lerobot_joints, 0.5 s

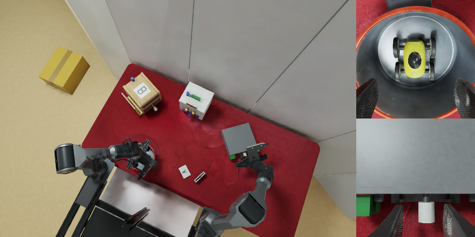R joints -21 109 -58 44 36 -99, 377 -357 55, 37 31 -88, 65 -76 1, 35. L joints -49 83 -41 0 51 49, 137 134 104, 0 0 -100, -99 17 0, 71. Camera 99 -110 1290, 24 13 -96, 42 -91 -1
{"right_j1.pos": -21.5, "right_j2.pos": 109.3, "right_j3.pos": -57.7, "right_j4.pos": 44.1, "right_j5.pos": 35.9, "right_j6.pos": -98.9, "right_grip.pos": 35, "left_j1.pos": -49.4, "left_j2.pos": 83.2, "left_j3.pos": -40.6, "left_j4.pos": 0.1, "left_j5.pos": 50.7, "left_j6.pos": 48.8, "left_grip.pos": 71}

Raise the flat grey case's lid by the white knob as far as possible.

{"right_j1.pos": -21.5, "right_j2.pos": 111.2, "right_j3.pos": -57.1, "right_j4.pos": 49.3, "right_j5.pos": 33.9, "right_j6.pos": -103.9, "right_grip.pos": 7, "left_j1.pos": -49.4, "left_j2.pos": 83.2, "left_j3.pos": -40.6, "left_j4.pos": 0.1, "left_j5.pos": 50.7, "left_j6.pos": 48.8, "left_grip.pos": 72}
